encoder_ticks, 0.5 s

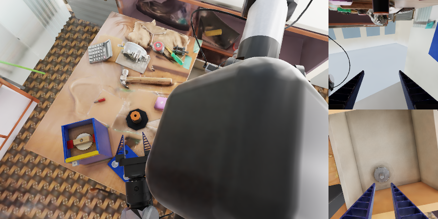R joints 5 -90 85 -103 57 30 67, 3 -497 -39, 30 -10 -95, -26 -97 2, 34. L joints -46 47 -98 -103 -108 45 121, 281 -74 185, 42 -91 0, 91 42 0, 75. Camera 131 17 889, 9 -31 -95, -96 -29 0
2106,1025,3010,880,2701,2385,2814,34,1529,2582,934,877,815,2562,3421,75

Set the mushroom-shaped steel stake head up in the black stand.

2115,1073,2974,936,2684,2353,2834,34,1529,2582,934,877,815,2562,3421,75
